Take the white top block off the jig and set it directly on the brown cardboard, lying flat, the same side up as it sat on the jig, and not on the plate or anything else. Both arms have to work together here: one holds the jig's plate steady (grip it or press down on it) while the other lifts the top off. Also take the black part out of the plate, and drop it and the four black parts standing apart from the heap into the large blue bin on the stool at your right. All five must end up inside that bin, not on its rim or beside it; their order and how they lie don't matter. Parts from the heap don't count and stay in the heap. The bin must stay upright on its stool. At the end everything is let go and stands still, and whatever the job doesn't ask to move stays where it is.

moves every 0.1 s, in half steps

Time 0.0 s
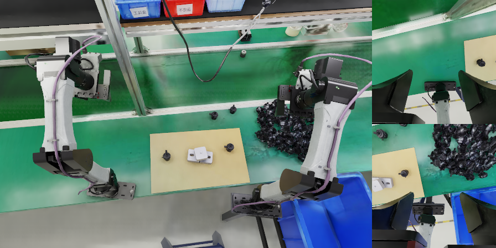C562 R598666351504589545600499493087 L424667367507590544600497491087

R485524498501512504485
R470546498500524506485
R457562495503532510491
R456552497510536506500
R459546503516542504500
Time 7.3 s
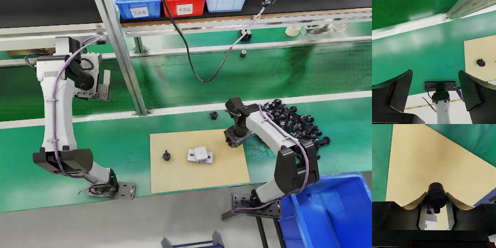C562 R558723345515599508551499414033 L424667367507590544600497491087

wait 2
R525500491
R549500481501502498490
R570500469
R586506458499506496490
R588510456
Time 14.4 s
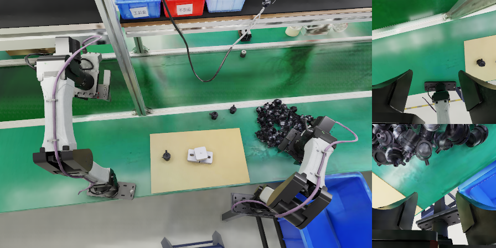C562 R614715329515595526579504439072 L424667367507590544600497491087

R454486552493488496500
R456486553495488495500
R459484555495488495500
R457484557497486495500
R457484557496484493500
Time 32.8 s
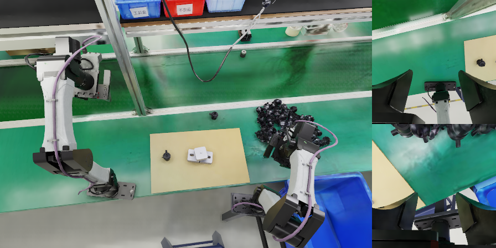C562 R599720326508594533590508457071 L424667367507590544600497491087

R455510564502480493500
R457506572504480493500
R459500579510478491500
R458498584512478491500
R456500584512474491500
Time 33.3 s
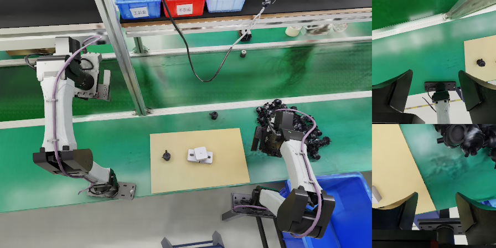C562 R587720337501594535597508477071 L424667367507590544600497491087

R454500585512474491500
R452502585512472491500
R450502586512468491500
R451502588514466490500
R449504588514462490500
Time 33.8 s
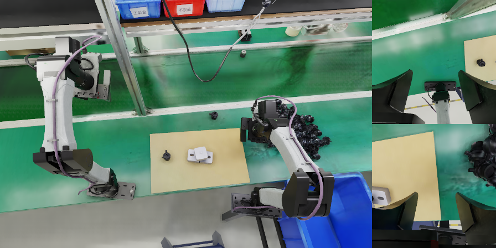C562 R576719350494592538600507499071 L424667367507590544600497491087

R447504587514460492500
R442506586515460494500
R438506585515462494500
R433506584514462496500
R430508585512462497500
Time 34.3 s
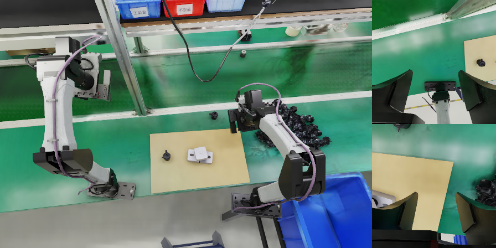C562 R566718363488591541597503522071 L424667367507590544600497491087

R429508583512464497500
R427514582510466497500
R428516577510466499500
R445518558508476500500
R451522550508476500500
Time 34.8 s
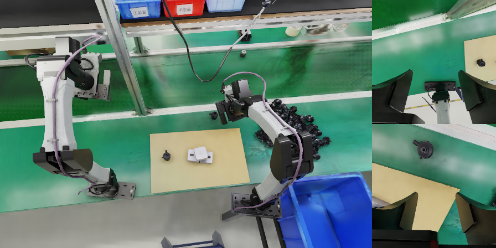C562 R555718375481589541592501539071 L424667367507590544600497491087

R453524548506476498500
R448526553506476500500
R456526543506480500500
R462528535504486501500
R465528532504490499500
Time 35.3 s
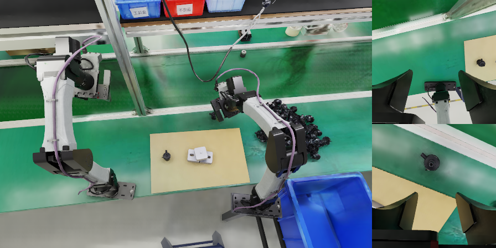C562 R550719380478589540588501547071 L424667367507590544600497491087

R464528535504492501500
R467530530504494501500
R470530527
R468530529
R467530532
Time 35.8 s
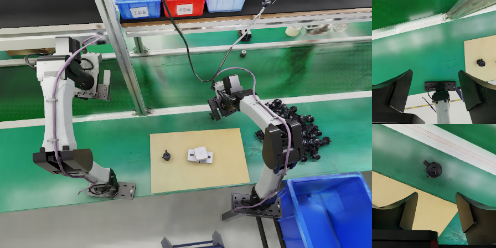C562 R548721383477589540587501549071 L424667367507590544600497491087

R470528529
R475526523
R480524520
R480522520
R482522519
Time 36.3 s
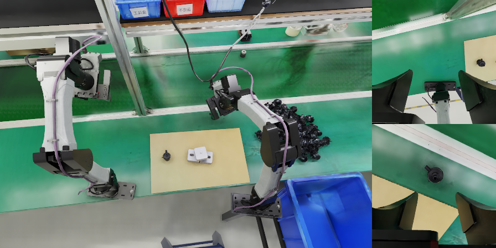C562 R546723385476588541587500550071 L424667367507590544600497491087

R485520514
R492510508
R498502507
hold
hold
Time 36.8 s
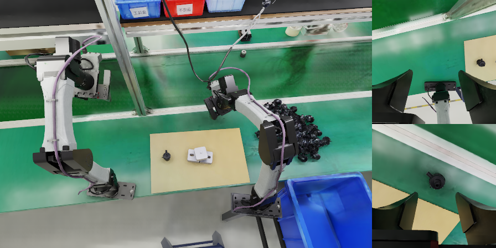C562 R544724386475587542586500551071 L424667367507590544600497491087

R501504498
R501504498
R501504498
R501504498
R501502498
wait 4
R495526503
R490552511
R489566513
R493570512
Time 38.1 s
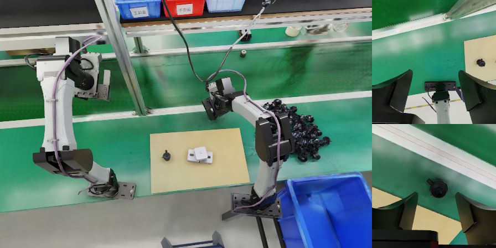C562 R542731388475588541586501551071 L424667367507590544600497491087

R496564507
R496558509500500500500
R499540502499500498495
R501526498499500498495
R504510491499500498460
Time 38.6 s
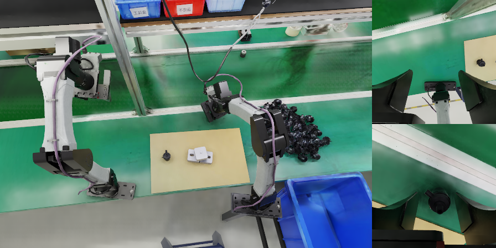C562 R541738390475588541586501551059 L424667367507590544600497491087

R504510491498500499460
R506510490498500499460
R506510490498500499468
R505510488498500499468
R505510488498500499468
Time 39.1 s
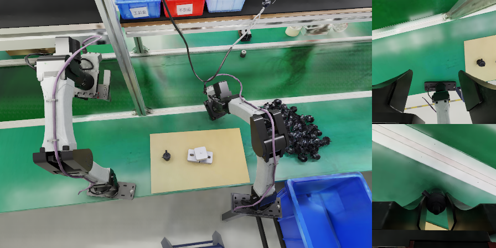C562 R541738390475588541586500551032 L424667367507590544600497491087

R510472485
R516434481496502499490
R519410485499502498490
R519384495504504501490
R515390508511504503490
R511414510511502503490
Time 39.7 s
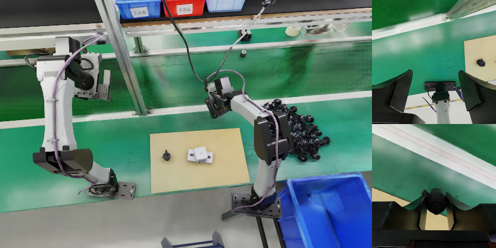C562 R542729388476588540586501551032 L424667367507590544600497491087

R511444503506502500490
R512460499
R511458503
R512458505504502501490
R510458508507502502490
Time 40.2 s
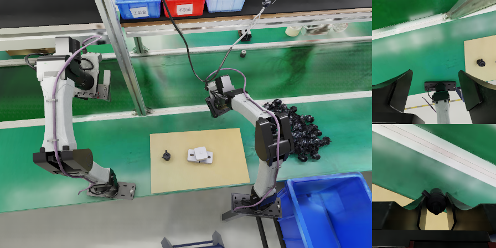C562 R542727387476589539586501551032 L424667367507590544600497491087

R508466508507502502490
R505480505
R501494502
R499504498
R499506498
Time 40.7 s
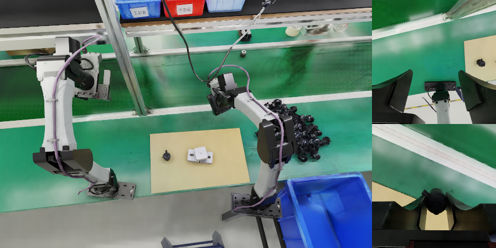C562 R543723388476587542587500550032 L424667367507590544600497491087

R498504501
R500504500
R500504500
R500504500
R500504500
R500504500
R498504501
R500504500
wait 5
R518504481498508501490
R535502462496518501490
R553502442494526502490
R560488438499532502490
R561482442501534502490
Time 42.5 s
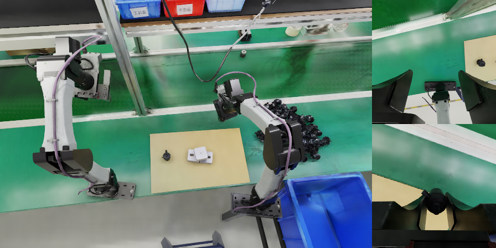C562 R551724379480590540592502540032 L424667367507590544600497491087

R561484442501536502490
R561490442501536502490
R563496440499536502490
R562498438499536502490
R563496440498536501490
